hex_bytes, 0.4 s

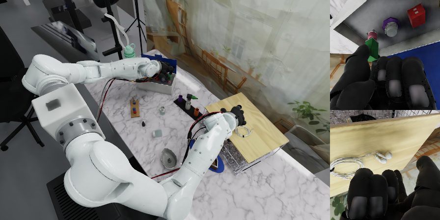R 318 727 528, -14 51 85, -98 -18 -6, 43, tips -7 -117 195, 14 -161 196, 11 -119 114, 15 -111 103, 21 -115 96. L 31 841 922, 39 92 -12, 27 1 96, 16, tips -22 142 199, -17 156 197, -11 118 119, -7 114 105, 2 117 92. Camera 964, 0 80 60, 100 0 0

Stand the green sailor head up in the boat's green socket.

7B896989F5EF74B97F80A8008008008008008008008008008008008008008008006FD72E6357F175694FFFF800800800800800800800800800800800800800800800
